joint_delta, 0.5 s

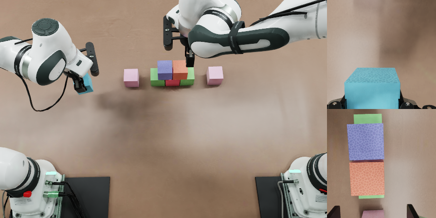R joints 14 25 36 -105 -19 124 -31, 441 -69 174, 2 -2 -100, 100 0 2, 89. L joints -8 -12 -20 -157 -3 146 50, 355 354 127, 1 2 -100, -97 -24 -2, 59. Camera -98 24 1029, 35 1 -94, -1 -100 -1

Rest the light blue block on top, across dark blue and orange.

R393363517348603544368500 L469530456618496412459460
